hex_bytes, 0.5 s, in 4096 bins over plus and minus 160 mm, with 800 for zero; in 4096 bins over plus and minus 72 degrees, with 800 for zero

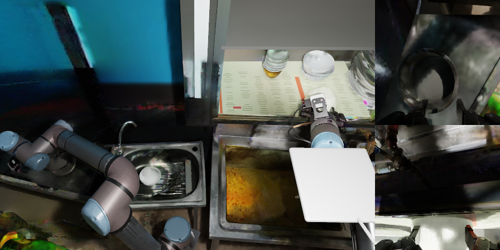R 460 770 642, 33 42 84, -93 1 37, 67. L -724 1153 662, -7 96 27, 22 28 -93, 44. Camera 1340, -2 80 60, 100 2 0

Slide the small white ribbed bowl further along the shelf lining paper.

7F47F38108008008003A48008008008008008007F5
